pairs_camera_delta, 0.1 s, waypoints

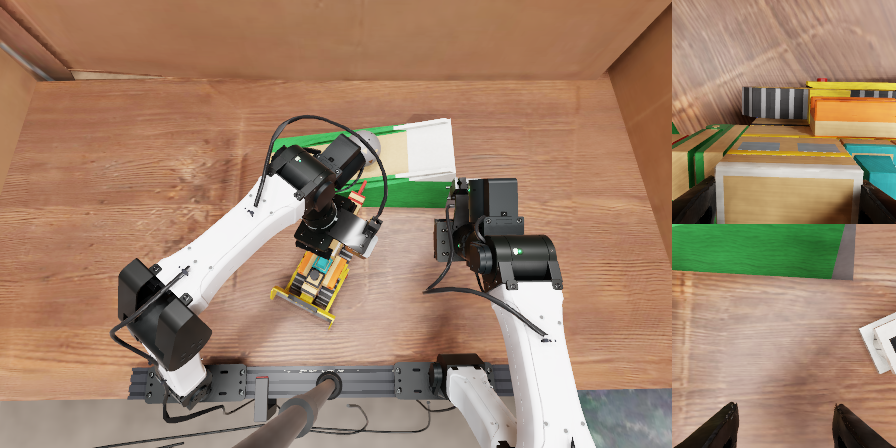R 208 18 689, -2 -10 100, 100 -4 1, 42. L -5 26 724, 21 41 89, -45 85 -29, 63. Camera 850, 0 -33 -95

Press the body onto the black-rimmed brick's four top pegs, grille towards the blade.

R: position x=+0 y=+0 z=+0 rotation rx=+0.1 ry=+0.0 rz=+0.1 grip=+1 | L: position x=-16 y=+17 z=+24 rotation rx=+3.2 ry=-5.3 rz=+2.1 grip=-42
